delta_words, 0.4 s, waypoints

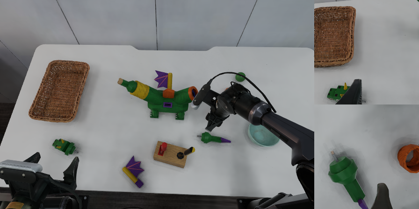R 195 715 315, 5 97 22, 57 -21 79, 52. L -281 566 120, 10 51 86, 99 1 -12, 99. Camera 855, -2 90 44, 100 3 0

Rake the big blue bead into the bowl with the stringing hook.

R left 51 up 63 near 84 tipaway 17 cw 18 tipleft 20 close 12
